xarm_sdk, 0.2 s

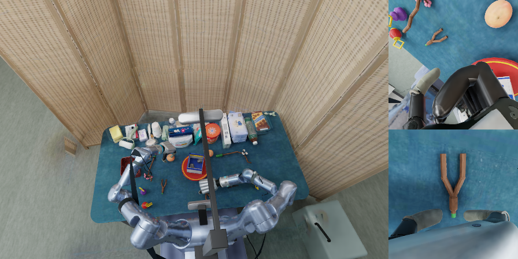R 259 -51 40, 2 4 -100, -21 98 3, 28, tips -9 92 119, -23 122 145, -32 80 99, -43 85 79, -59 88 69. L 428 167 169, -45 -5 -89, 69 -65 -31, 43, tips 15 89 125, 33 131 145, 27 81 76, 46 85 70, 60 86 57. Camera -117 35 1324, 54 -3 -84, -8 -100 -2
right.set_servo_cartesian([258.7, -51.4, 39.7, 178.2, 1.8, -168.1])
right.set_gripper_position(228)
right.move_thumb(-8.8, 92.3, 118.7)
right.move_index(-22.6, 122.0, 144.6)
right.move_middle(-31.8, 79.7, 99.4)
right.move_ring(-43.0, 84.8, 78.6)
right.move_little(-59.3, 87.9, 68.6)
left.set_servo_cartesian([428.3, 167.0, 169.2, -160.6, 19.0, 53.1])
left.set_gripper_position(351)
left.move_thumb(15.2, 89.2, 125.1)
left.move_index(33.5, 131.3, 144.6)
left.move_middle(27.2, 81.0, 75.8)
left.move_ring(45.7, 85.3, 70.0)
left.move_little(60.3, 85.8, 57.4)

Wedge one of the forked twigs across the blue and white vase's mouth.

right.set_servo_cartesian([256.6, -51.1, 21.6, 178.1, 1.5, -168.1])
right.set_gripper_position(212)
right.move_thumb(-8.8, 92.3, 118.8)
right.move_index(-22.6, 122.1, 144.6)
left.set_servo_cartesian([428.3, 166.9, 169.2, -160.6, 19.0, 53.1])
left.set_gripper_position(399)
left.move_thumb(15.0, 89.9, 124.3)
left.move_index(33.5, 131.1, 144.6)
